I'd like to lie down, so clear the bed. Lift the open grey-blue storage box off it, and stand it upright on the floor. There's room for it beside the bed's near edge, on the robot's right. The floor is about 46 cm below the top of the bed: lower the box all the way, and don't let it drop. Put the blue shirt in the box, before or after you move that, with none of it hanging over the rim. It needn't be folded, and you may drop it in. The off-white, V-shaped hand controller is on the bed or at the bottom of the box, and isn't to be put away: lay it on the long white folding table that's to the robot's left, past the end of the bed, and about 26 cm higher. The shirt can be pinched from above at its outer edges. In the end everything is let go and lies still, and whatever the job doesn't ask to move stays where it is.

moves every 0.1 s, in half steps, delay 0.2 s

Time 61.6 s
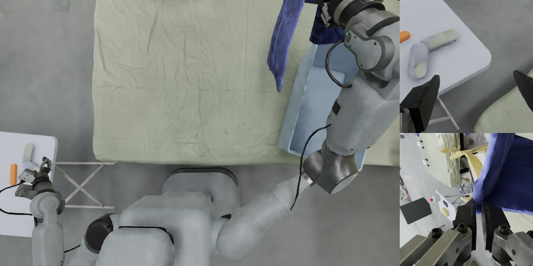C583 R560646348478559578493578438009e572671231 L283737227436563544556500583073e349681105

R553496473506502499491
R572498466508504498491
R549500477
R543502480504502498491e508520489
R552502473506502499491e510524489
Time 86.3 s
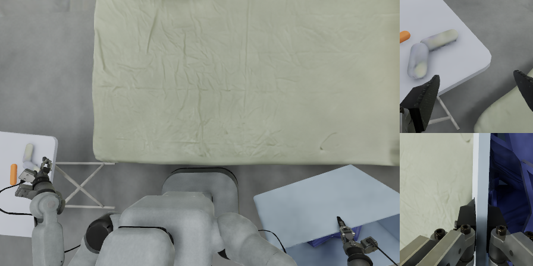C583 R613741174510588547528543414006e553608170 L283737227436563544556500583074e349681105

R516506455502516495495
R519516451502520495495
R514528436499522498495e500514445
R507518450499516498495e490506445
R511524466503512496495
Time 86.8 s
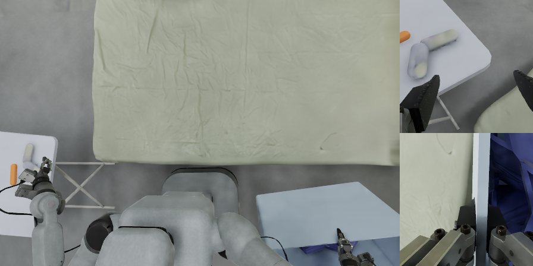C583 R615746160519588545512543410006e554611161 L283737227436563544556500583074e349681105

R516536473502512495495
R511552462501514497495e509530438
R506534466499510498495e491520438
R508536483501506497495
R513546494502502495495
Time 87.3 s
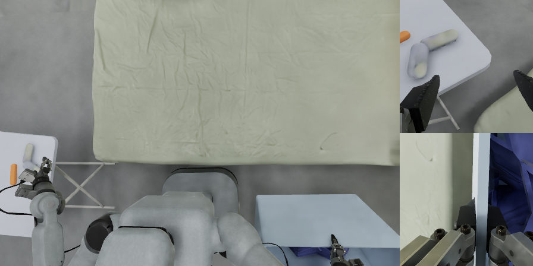C583 R615758150523588541501542409006e557617149 L283737227436563544556500583074e349681105

R507562492503502496495e510544442
R504542489e494530441
R506540495
R512548497
R509564496e511552453
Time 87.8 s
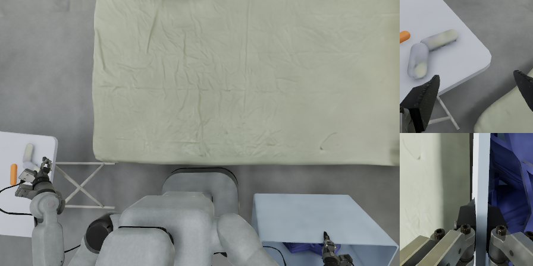C583 R614772148524588541500543410006e559626137 L283737227436563544556500583074e349681105

R505544496e495538452
R506542499
R511552499
R507566497
R503546496e495542462
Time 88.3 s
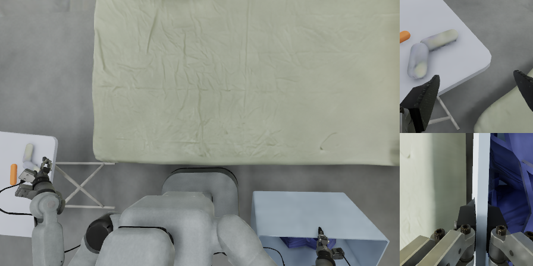C583 R614787148525588541500543410006e562637128 L283737227436563544556500583074e349681105

R503544496e491544458
R509554496
R509564500
R504546500
R504538498e495538476
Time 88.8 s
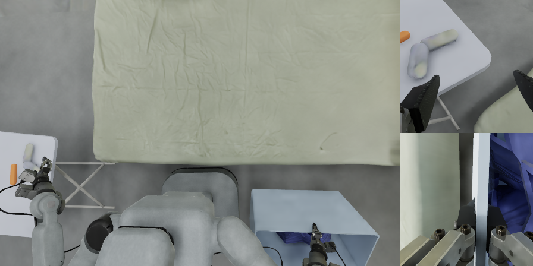C583 R613802148525588541500543410006e565650122 L283737227436563544556500583074e349681105

R507534497e493538475
R510530498
R508524498
R508520498
R508516498
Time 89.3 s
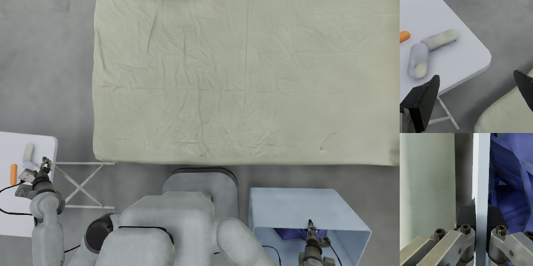C583 R612813148525588541500543410006e566660119 L283737227436563544556500583074e349681105

R508514498
R506512499
R506510499
R506510499
R506508499e492510488
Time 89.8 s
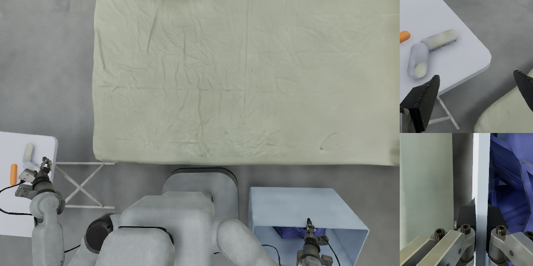C583 R612817148525588541500543410006e567665118 L283737227436563544556500583074e349681105

R506502499e490506489
R508496498
R509494500
R510494502
R510496502
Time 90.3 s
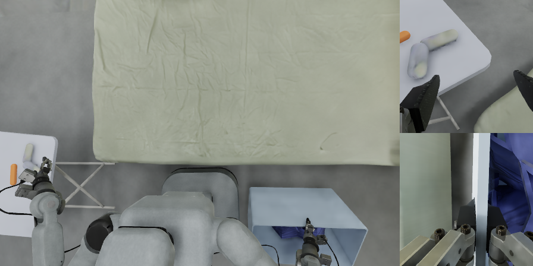C583 R612819147525588541500542409006e566666117 L283737227436563544556500583074e349681105

R507496501
hold
hold
hold
hold
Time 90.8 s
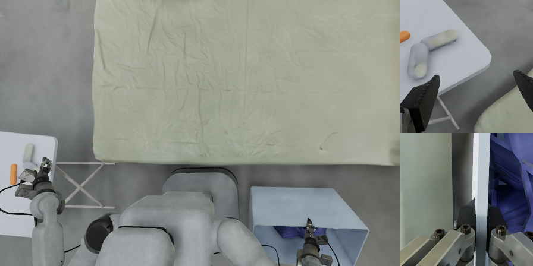C583 R613818148526587542500543410006e566668116 L283737227436563544556500583074e349681105

hold
R498530501
R497560499
R496576500
R498554501
R502554499
R502566499
R500576500
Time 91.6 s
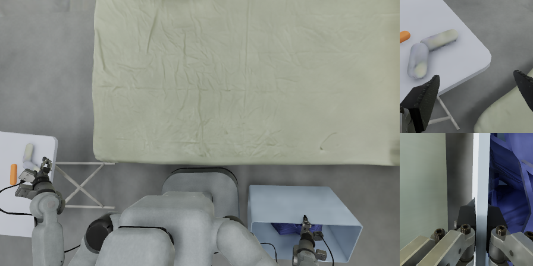C583 R612831148526587542500543410006e566679115 L283737227436563544556500583074e349681105

R498554501
R499554507496502500495e488552497
R500564513494500501495e487562500
R500564520496500500495
R503556539493500499495
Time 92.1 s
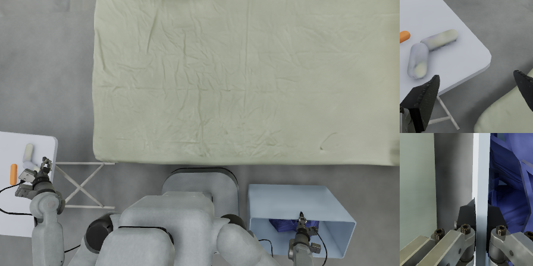C583 R612847148526588540500541409006e564694115 L283737227436563544556500583074e349681105

R504550551487500500495
R503528539491498500495
R501526548491498500495e501526511
R500538555485500501495e501538517
R501524544491500500494
